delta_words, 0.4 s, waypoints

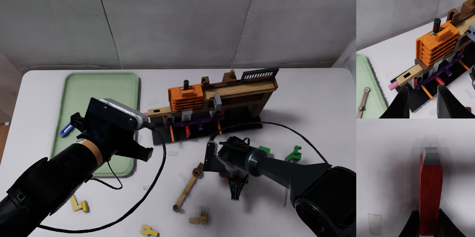R 183 848 191, 25 97 -4, 18 -1 98, 11. L -95 523 234, 38 58 72, 89 -2 -45, 23. Camera 864, 0 91 41, 100 0 0

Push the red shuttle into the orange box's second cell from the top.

R left 31 up 35 away 7 tipaway 4 cw 4 tipleft 6 close 11 L right 0 open 1
